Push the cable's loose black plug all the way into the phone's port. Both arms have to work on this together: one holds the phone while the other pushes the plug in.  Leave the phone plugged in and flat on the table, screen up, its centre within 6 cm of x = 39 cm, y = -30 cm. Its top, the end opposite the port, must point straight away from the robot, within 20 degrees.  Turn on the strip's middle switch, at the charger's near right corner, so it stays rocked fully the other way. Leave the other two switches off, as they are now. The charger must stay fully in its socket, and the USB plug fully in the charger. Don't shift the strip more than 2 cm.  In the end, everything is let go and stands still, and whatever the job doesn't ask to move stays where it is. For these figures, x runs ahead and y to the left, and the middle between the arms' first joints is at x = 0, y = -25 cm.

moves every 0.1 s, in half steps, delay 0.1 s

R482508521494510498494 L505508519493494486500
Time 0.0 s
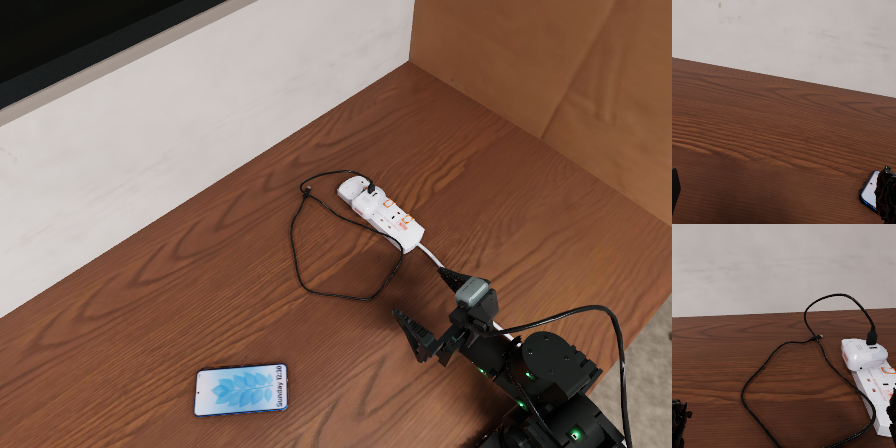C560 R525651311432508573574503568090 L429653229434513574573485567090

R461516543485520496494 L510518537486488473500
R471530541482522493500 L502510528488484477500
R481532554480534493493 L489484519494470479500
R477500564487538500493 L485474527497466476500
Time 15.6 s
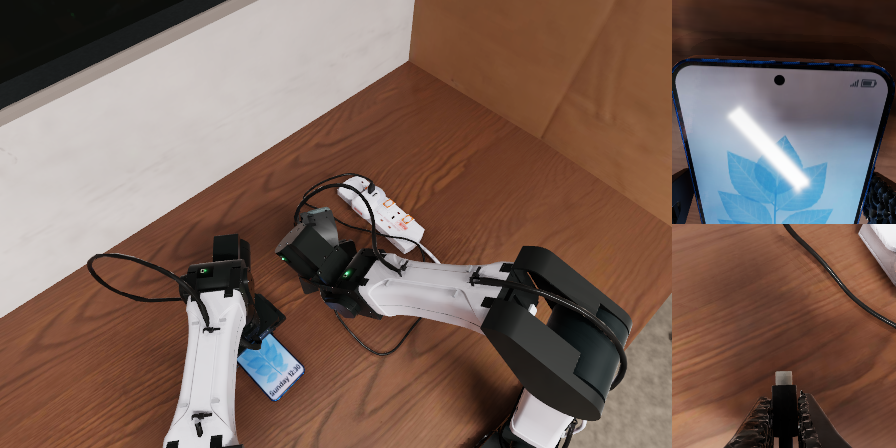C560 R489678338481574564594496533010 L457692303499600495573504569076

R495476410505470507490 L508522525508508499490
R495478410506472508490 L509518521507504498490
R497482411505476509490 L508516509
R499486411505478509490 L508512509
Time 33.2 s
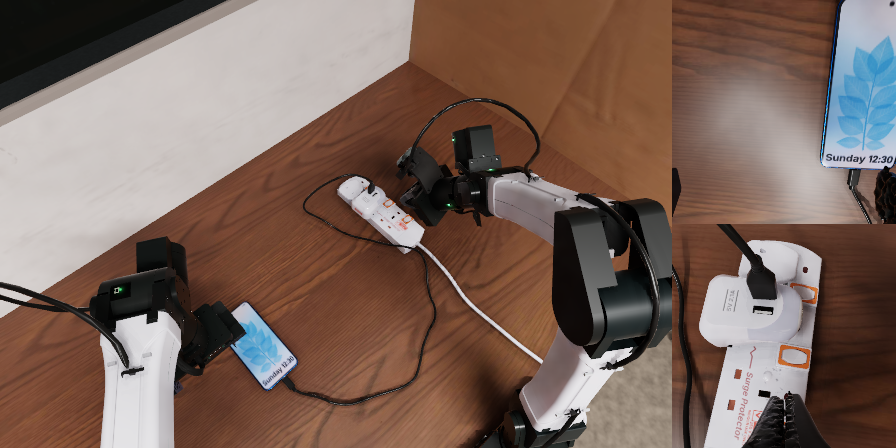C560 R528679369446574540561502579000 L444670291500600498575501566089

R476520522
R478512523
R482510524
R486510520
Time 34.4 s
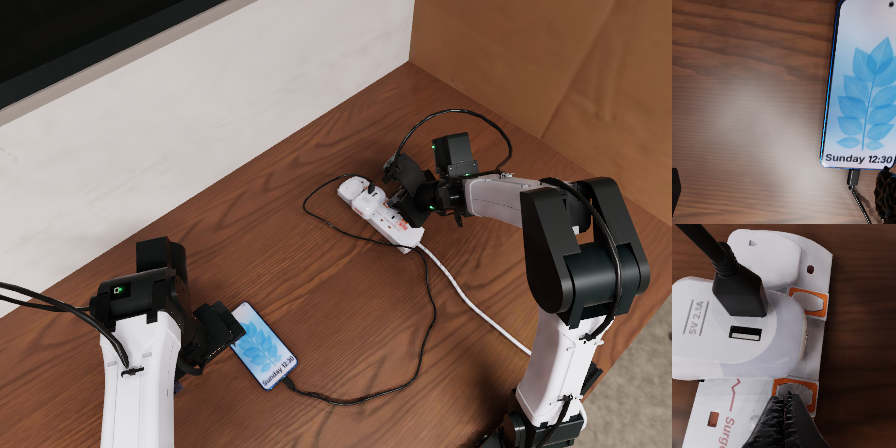C560 R523687373445574539561503579000 L444670291500600498575501566089

R495494509
R495496509
R496496507
R500498506
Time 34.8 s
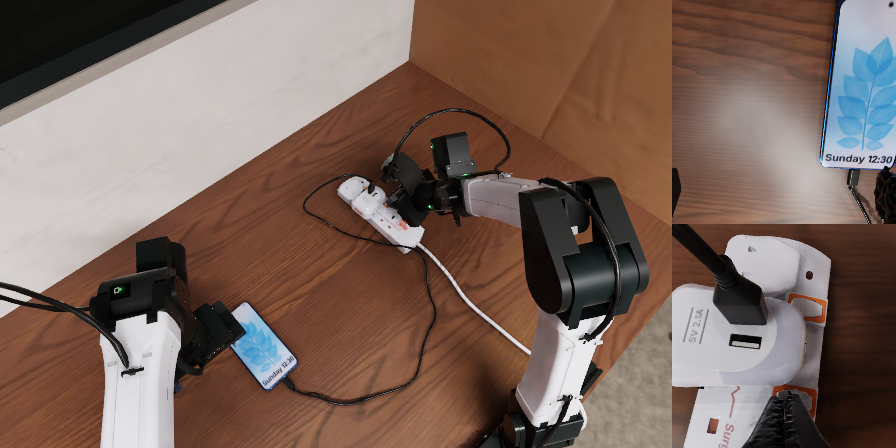C560 R523687374446574540561502579000 L444670291500600498575501566089

hold
hold
hold
hold
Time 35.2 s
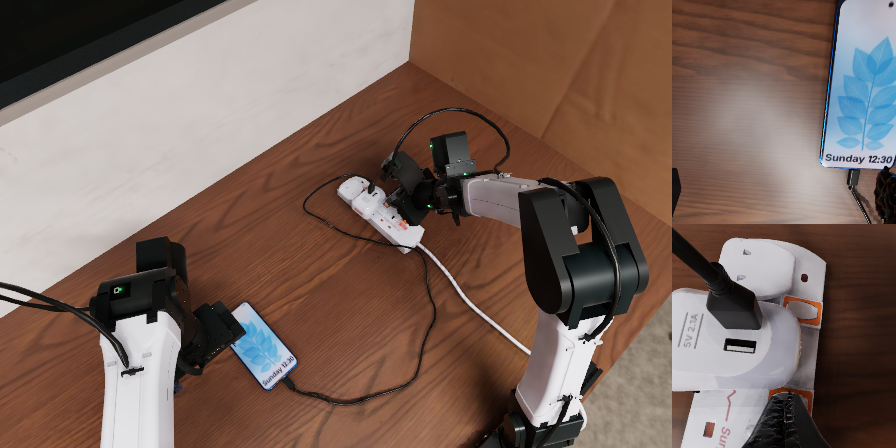C560 R523686375447574541562501578000 L444670291500600498575501566089

hold
R496506502
R495512503
R496516499
R497518495
R498514493
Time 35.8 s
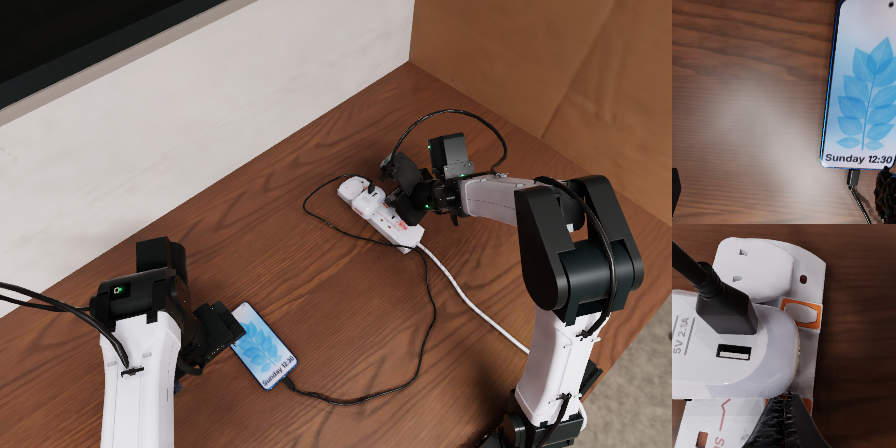C560 R523688376447573542562500578000 L444670291500600498575501566089

R497516485
R498520477
R498522475
R498524472493498502500
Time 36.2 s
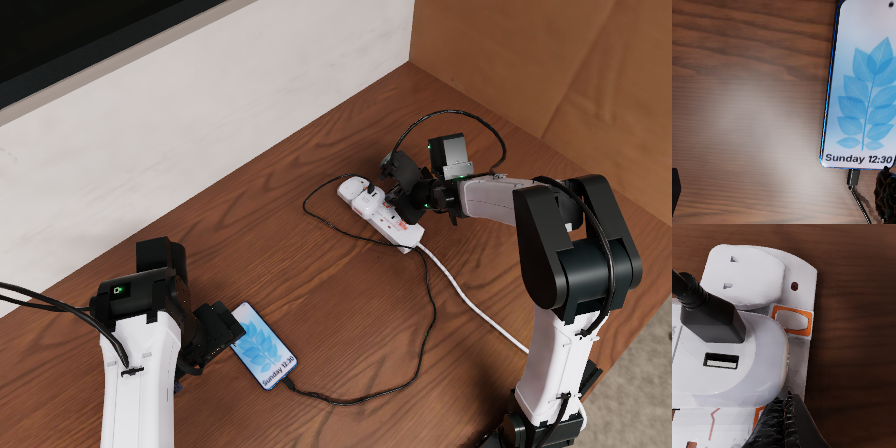C560 R522688377447572544562499578000 L444670291500600498575501566089

R499520473493498502500
R499520473492498501500
R499520473492498501500
R499520473492498501500
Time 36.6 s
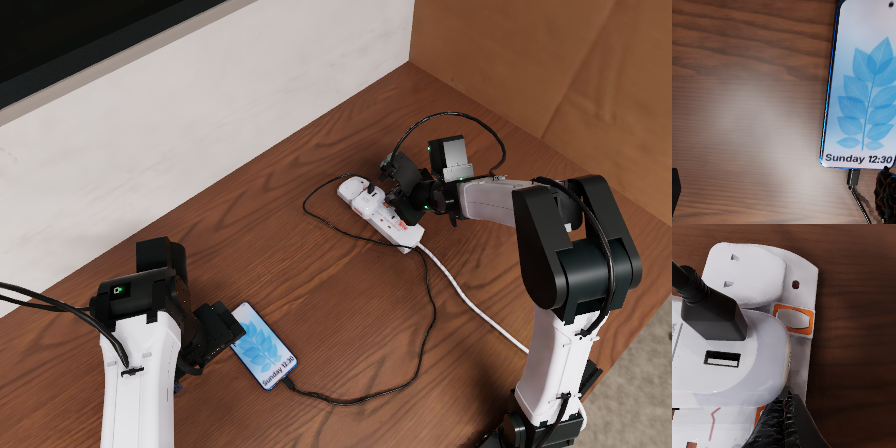C560 R522688377447572544563498578000 L444670291500600498575501566089

R498518475492498501500
R499518476492498501500
R499518476492498501500
R499518476490498499500
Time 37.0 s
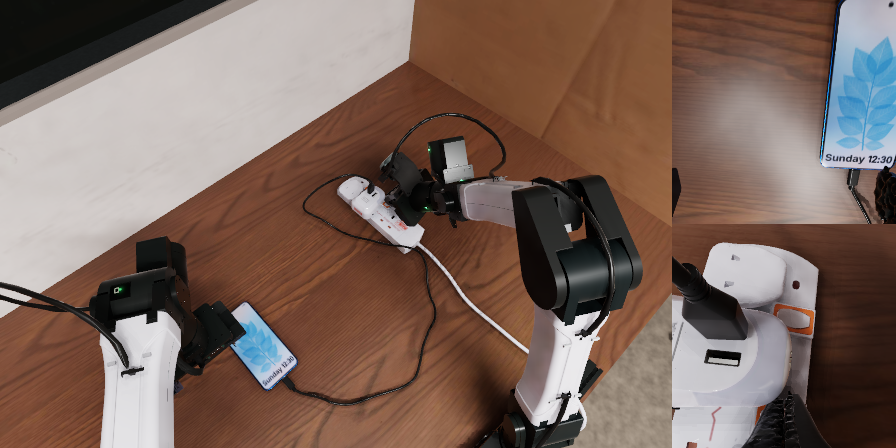C560 R522688377446571545563498578000 L444670291500600498575501566089

R499518476490498499500
R498506480492498501500
R497496485492498501500
R497480485492498501500
R498464487494498500500
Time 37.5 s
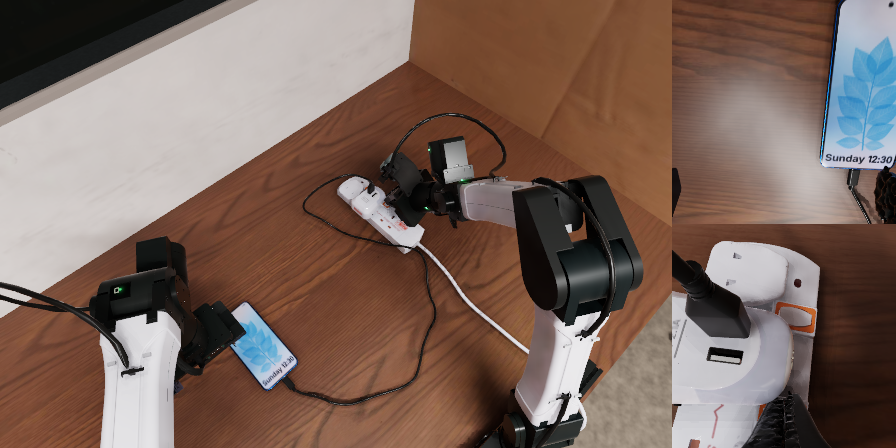C560 R523688375447573543563500578000 L444670291500600498575501566089

R495448496
R495426512509498502500
R502416510510498503500
R509406511516500503500
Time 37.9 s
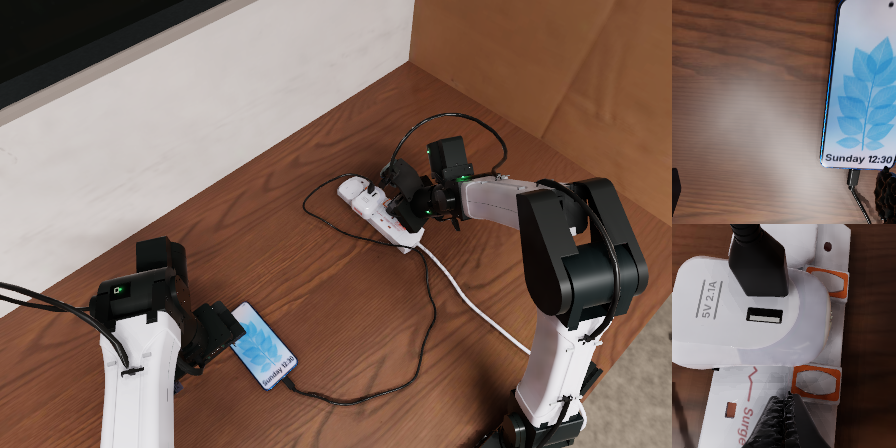C560 R523688370448578535562506578000 L444670291500600498575501566089

R517414511517500504540
R519428511517498504540
R525450505513498503528
R527462502510500503506
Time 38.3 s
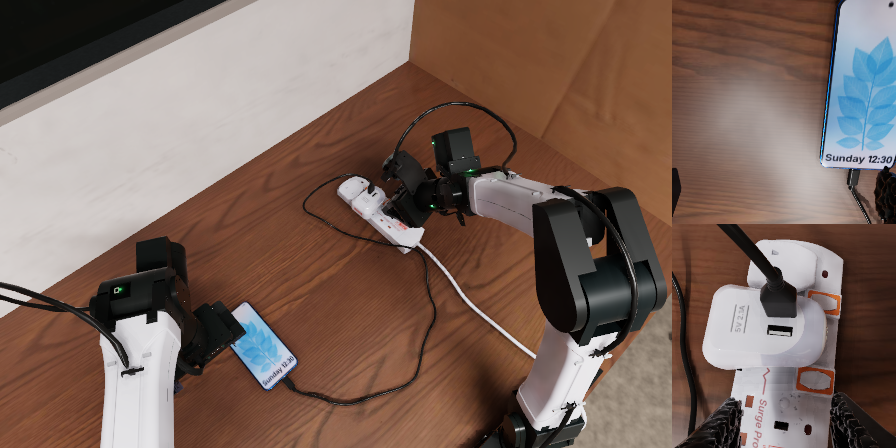C560 R524681370446575538562504579042 L444670291500600498575501566089

R528466498509500502500
R525466498509498502500
R526464501510498501500
R523464501510498501500
